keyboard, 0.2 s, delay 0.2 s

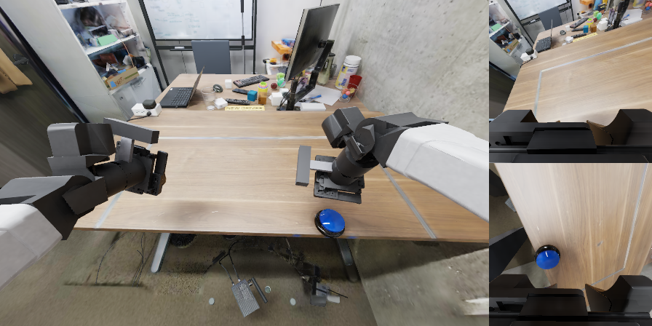R 269 382 265, 12 94 32, 20 -34 92, 59. L -248 354 279, 1 59 81, 96 21 -17, 55. Camera 532, -1 73 69, 100 1 0

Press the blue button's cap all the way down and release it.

esc
